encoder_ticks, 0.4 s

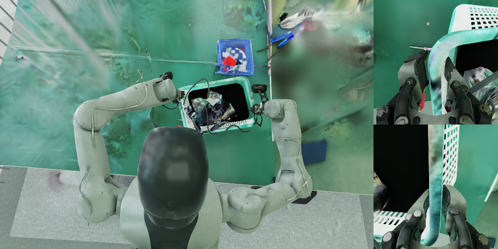R joints -45 -31 64 -91 -18 7 82, 485 -370 242, 33 23 -92, 17 -97 -18, 17. L joints -25 -74 35 -79 -87 38 -12, 531 20 246, 31 -26 -91, 25 -91 34, 24. Camera 41 -39 1330, 30 1 -95, 6 -100 1
1542,1695,2780,1018,1846,2127,2983,17,1765,1201,2441,1146,1061,2483,1917,24

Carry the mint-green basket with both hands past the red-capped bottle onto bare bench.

1740,1537,2644,1087,1769,2211,3026,0,1710,1285,2505,1206,1150,2427,1763,0
